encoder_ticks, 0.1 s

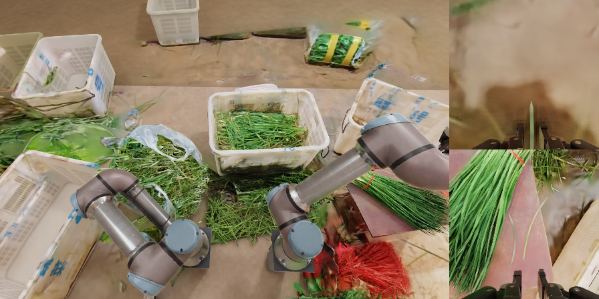R joints 21 -48 58 -99 -90 21, 400 -879 550, 0 0 -100, 100 0 0, 20. L joints 141 5 138 -232 -90 17, 28 457 21, 0 0 -100, -56 83 0, 19. Camera -174 49 1438, 54 3 -84, 3 -100 -1
2286,1498,2703,923,1027,2292,20,3650,2103,3617,-596,1029,2244,19

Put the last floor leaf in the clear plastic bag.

2286,1498,2703,923,1027,2292,20,3651,2109,3608,-593,1029,2245,20
